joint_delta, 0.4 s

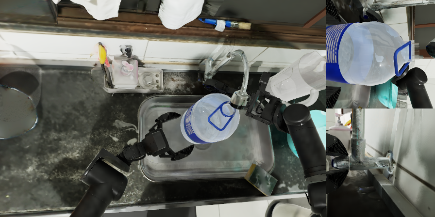R joints -44 -26 30 -38 -86 52 26, 602 -145 71, 52 79 -34, -4 -37 -93, 24. L joints -10 28 -38 -91 18 -1 -35, 422 -45 90, 35 -91 -21, -94 -35 -1, 105. Camera 297 203 865, 25 -20 -95, -5 -98 19

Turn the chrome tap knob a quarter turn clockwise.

R502522502560501471593532
